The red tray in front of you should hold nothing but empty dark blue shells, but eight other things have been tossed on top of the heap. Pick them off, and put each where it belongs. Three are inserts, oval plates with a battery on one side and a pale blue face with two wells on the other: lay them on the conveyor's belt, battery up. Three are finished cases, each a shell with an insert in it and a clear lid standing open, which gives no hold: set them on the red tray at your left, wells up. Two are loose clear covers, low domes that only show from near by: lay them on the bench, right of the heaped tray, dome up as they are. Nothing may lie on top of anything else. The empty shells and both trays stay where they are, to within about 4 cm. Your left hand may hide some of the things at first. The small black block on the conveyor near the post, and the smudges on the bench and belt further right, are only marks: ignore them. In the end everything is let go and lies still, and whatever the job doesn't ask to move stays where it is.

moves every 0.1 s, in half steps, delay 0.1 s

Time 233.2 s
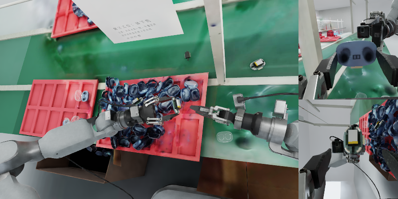C563 R477658289406507534508600503075e568583211 L467658296599492511511499401055e328616251

R482500510500500500487
R464500513500500500491
R458502516
R462502512500498498500e500516510
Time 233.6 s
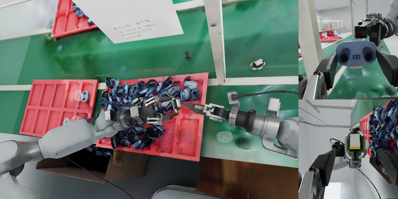C563 R473658292406507535508600503063e566583213 L467658296599492512512499401055e328616251

R481504506e511520494
R485498505
R481502506
R481504506
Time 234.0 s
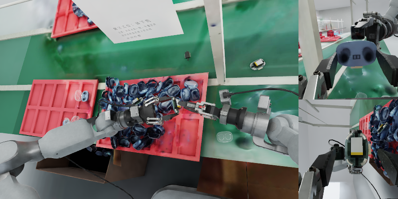C563 R468658294406507534509600503063e566585214 L467658296599492512512499401055e328616251

R484504503e508518498
R486504503e513524493
R488500502
R486502503
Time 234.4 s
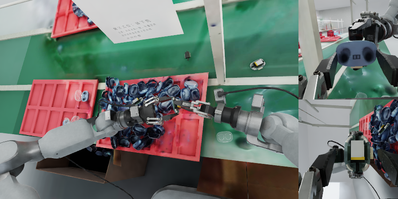C563 R464658295406508534509600503063e567587215 L467658296599492512512499401055e328616251

R487504505
R492504502500500500462e506514497
R498504500500500500462e509514492
R502502500500500500474
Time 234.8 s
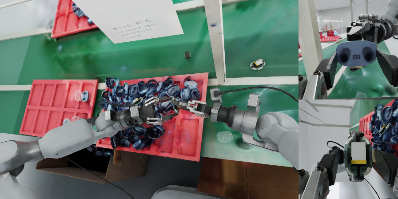C563 R462658296406508534509600503044e567588216 L467658296599492512512500401055e328616251

R500500498500498500490
R500498498500498500490
R500498498500500500490
hold
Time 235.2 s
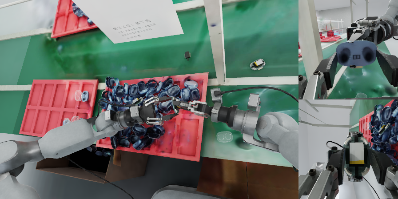C563 R462659296406508534509599503036e567589215 L467658296599492512512500401055e327616251

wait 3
L500500500500500498523
L500500500500500498523
L500502500500500500518
L501498496500502500506
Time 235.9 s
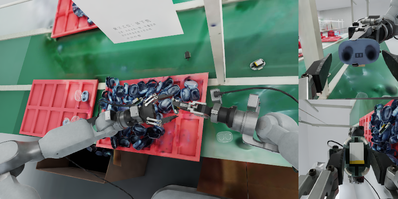C563 R462659296406508534509600503036e567589215 L467658296599491512512499401074e327616251

L501498496
hold
hold
hold
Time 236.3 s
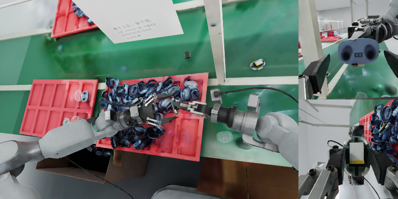C563 R462658296406508534509600503036e568589215 L467658296599491512512499401076e327616251

hold
R509500502 L495498497
R517500503 L489500498
R534500506501500494490 L473502497503502506500
R546502507500500490490 L462504495504506511500e471496467
R560504513503502485490e522504455 L455506501507510517500e469488465
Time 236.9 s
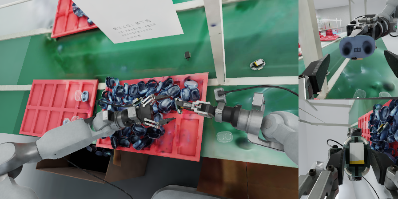C563 R466658296406510533511599503036e569589213 L463659295599494509509500400076e325615249

R568510513502502479490e523504451 L454504505511512522500
R571508517504502479490 L456506515512514528500
R570510515506502476490 L457508519512516528500
R574520512503502475490 L458512525514516530494
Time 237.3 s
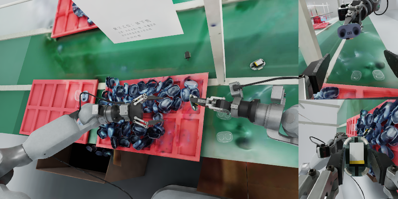C563 R479661298408523533526596505036e572588205 L455661295599512498498507400076e321610244

R574520512503502475490 L458516527514516530494
R572518514504502477490 L462514526512516530495
R570516513504502477490 L462516526512516532500
R569518511504502477490e491470494 L462514526514516530500
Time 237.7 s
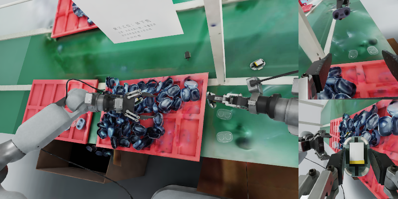C563 R494665299414538534542590507036e573585200 L446665299593534488482513402071e323604245

R569516511504502477490e486464501 L462514526512518530500
R571522510503502475490 L462516524512518530500
R574520512503502475490 L464512525512516530500
R574520512503502475490 L462514524512516530500
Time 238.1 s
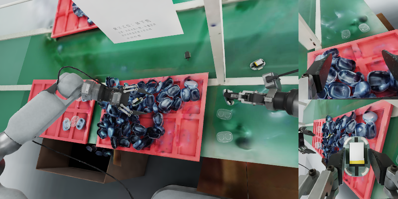C563 R508669301422551536557582509036e571580199 L438669303581555480466516407071e328598249

R572518512503502475490e476460515 L462514524512516530500
R565522518503502475490e467454531 L462516524512516530500
R562526523501502475490 L461516522512518530500
R557530530502502477490 L461516522512518530500
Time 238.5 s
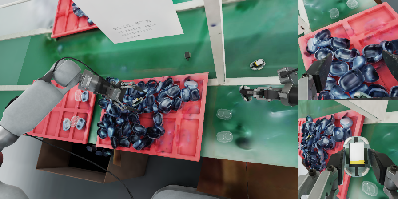C563 R521673304432563538571570511036e567574202 L430673307563574476451514414071e334591254

R552534539503500475490 L462516524512518530500e549454521
R547538542503500475490e468484555 L461516522512518530500e553450520
R546536546503500475490e464486558 L458518523513518534500
R551540543501500473490 L457516521510518533500
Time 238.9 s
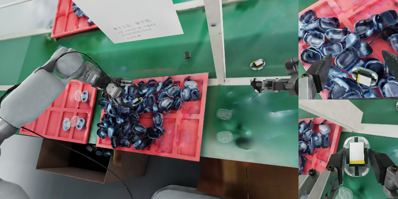C563 R532679312444573540582557512036e562572209 L422676311542588476438509422071e343583258

R553542543501502475490 L461514520510518531500
R545538544504502477490 L465514519511514526500e549462511
R543536544504500477490 L471512516509514525500e550460506
R543534543501500475490 L475508509506510519500
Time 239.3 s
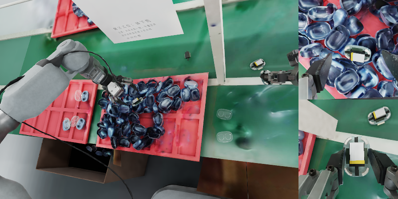C563 R542687321458581542590541512036e558572218 L414680315520596480428501431071e352577260

R545534544501500475490 L487506507504506509500
R544534546504500477490 L490504502
R546538546503500475490 Le520482498
R545538544503500475490 Le522478500
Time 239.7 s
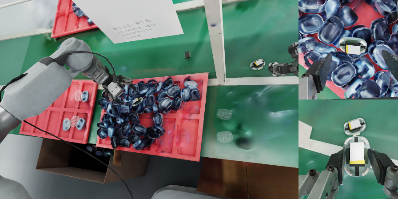C563 R552694330473586543596524512036e553575226 L412681316514597481426498433071e356575261

R541534545504500477490 L496502501
R525522526501500485490
R517524523502500487490
R520528527502500487490
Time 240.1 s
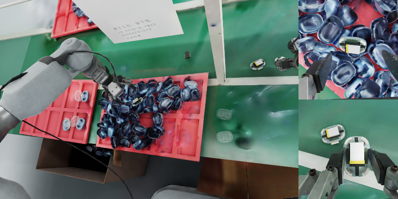C563 R560700337485588545599510512036e550579233 L411681316513597481426497433071e358572261

R515532524500500490490 Le518484498
R511518514501500494490 Le522482498
R505514513501500496490 L494500501
R503516514
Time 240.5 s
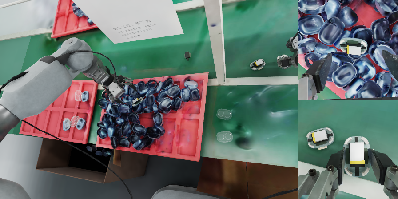C563 R563704340491589545599504512036e548582237 L412681316513597481425497433071e360570260

R500520512501500496490
R502518512
R498516511 Le514488499
R500510508500500498490 Le516488499
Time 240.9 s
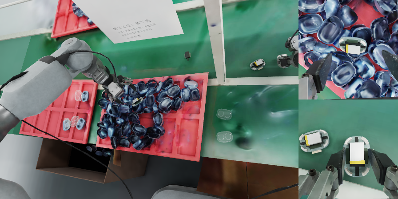C563 R564707342493589545599502512036e547585239 L412681316513597481425497433071e361570260

R497510507 L496500501
R498512509
R499514506
R499508504
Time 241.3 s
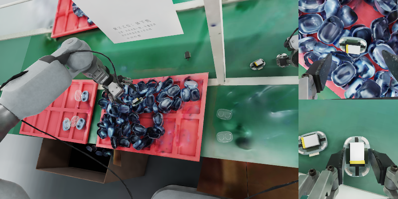C563 R564709343494589545599501512036e546586240 L412681316513597481425497433071e362568260

R496504503
R496502503
R496502501
R494502501
R494504501
R496502501
R496502501
R496502501
R496502501
R496504501
R496502501
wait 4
R498506500 L504506499500500508500
R498508500 L506512499499500515500
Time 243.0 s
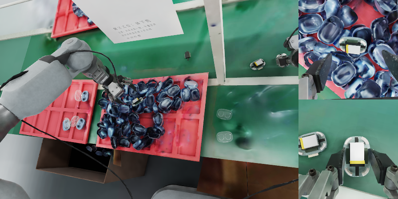C563 R564710344494589545599501512036e546587240 L412681316512598481426497433071e364568261

R500516500 L512522498499502525500
R502520502 L514532497498502531500
R502524502 L513542493499504525500
R502522502 L503550493499502516500e550516517
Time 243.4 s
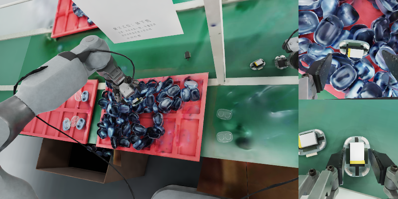C563 R563713343493589545599501512036e546589241 L415686315495598481426483434071e375569264

R502516502 L493544493500500508500
R502510502 L495536493
R503504504502500500518 L493524495
R501500504502500500518 L495516495
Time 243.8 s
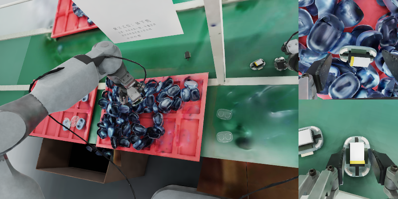C563 R563716344493589545599501512037e546592242 L415694314490598481427480435071e381571266

R502500502500500500514 L496508499500500502471
L498504500500500502471e491510504
L498502500498500500480e489510504
L502502498498498498489
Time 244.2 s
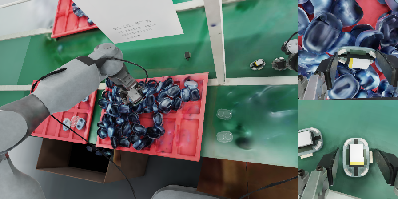C563 R564716344493589546599501512053e546592242 L414695314489598481427479435054e380572267

L500502498500498498489
L500502498500500500489
R500490498
R499478496
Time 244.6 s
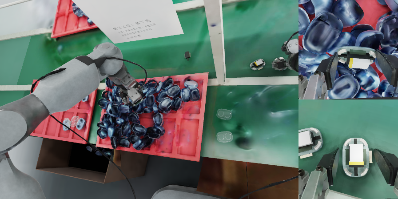C563 R564716344493589546599501512053e546591242 L414695314489598481427479435054e380572267

R501454496 L500492500
R507440493 L500484500
R507454495e515472475 L502486502
R505452493e517470472 L503466506
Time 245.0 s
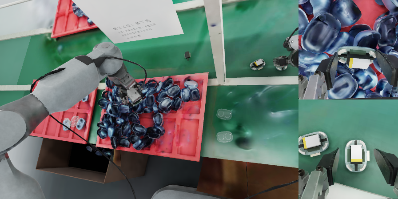C563 R564708343493589546599501512053e546585239 L414694314489597480427478435054e379572267

R498438490 L504446507e489482488
R498438498 L506446511
R502458498 L504460509
R505488493 L501480504
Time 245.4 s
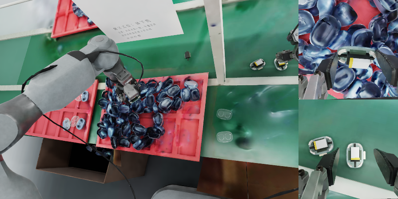C563 R563697343493589546599501512053e548580235 L414685315488597480427478435054e379569265

R505498495 L500492502
R504500497
R504500497
R504500497
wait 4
L493498504502500500490
L487498507504498501490
